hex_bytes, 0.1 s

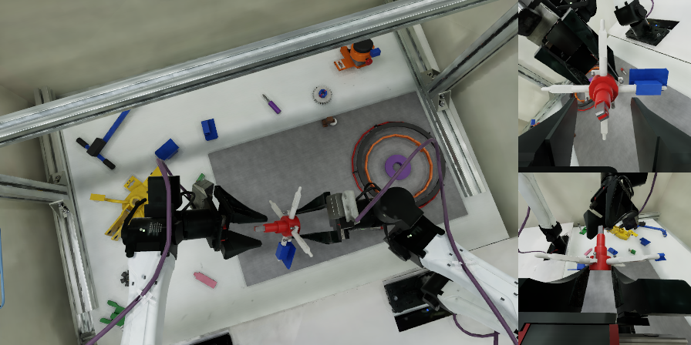R 78 738 31, -99 8 -14, -14 4 99, 43. L -5 709 21, 90 43 12, -20 61 -76, 59. Camera 956, 0 98 19, 100 0 0

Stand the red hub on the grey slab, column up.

8068017F78068027FAFFF7FB7FD8397EF8067FD543
